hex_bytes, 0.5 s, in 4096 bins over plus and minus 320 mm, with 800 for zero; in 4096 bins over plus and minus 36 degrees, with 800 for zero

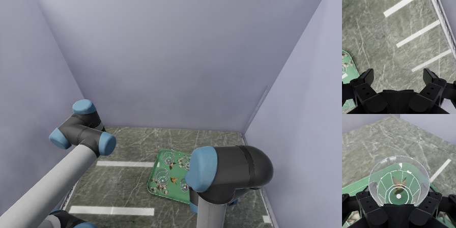R 263 911 442, 54 67 51, 69 0 -72, 76. L -341 704 451, 0 100 0, -86 0 52, 85. Camera 980, 1 71 71, 100 -1 0

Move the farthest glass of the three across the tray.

7F080080F7FD7FB7F9000800800800800800800000
